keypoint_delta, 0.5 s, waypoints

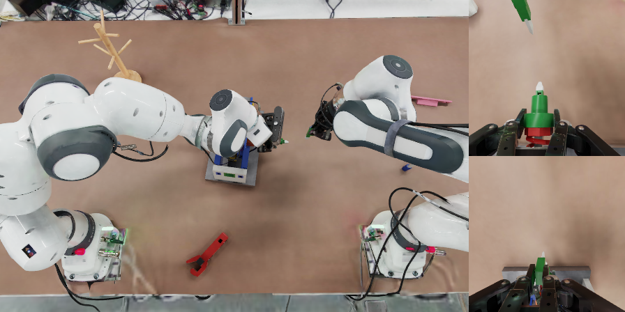R 253 823 389, -25 97 4, -13 0 -99, 12. L 140 941 402, 53 85 4, -16 14 -98, 40. Camera 1039, 0 94 34, 100 0 0

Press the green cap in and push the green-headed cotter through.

R500500500498500488502500512 L473511506497500542484511465
